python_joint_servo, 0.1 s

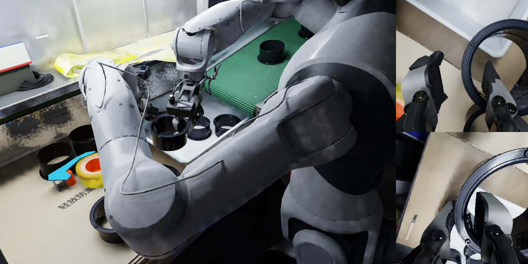R joints 34 -97 -25 -76 18 -37 50, 344 163 267, -10 31 -95, 93 38 2, 20. L joints 29 -24 -46 -104 1 -29 -65, 444 210 295, 26 -59 -77, -88 -47 6, 39. Camera -95 656 746, 50 -63 -59, -78 -62 0
right.servo_j([0.597, -1.694, -0.442, -1.328, 0.310, -0.639, 0.864])
right.gripper.move(0.020)
left.servo_j([0.510, -0.427, -0.796, -1.822, 0.011, -0.513, -1.138])
left.gripper.move(0.039)

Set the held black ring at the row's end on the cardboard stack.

right.servo_j([0.605, -1.695, -0.436, -1.324, 0.320, -0.643, 0.871])
right.gripper.move(0.000)
left.servo_j([0.528, -0.433, -0.787, -1.827, 0.032, -0.511, -1.118])
left.gripper.move(0.040)
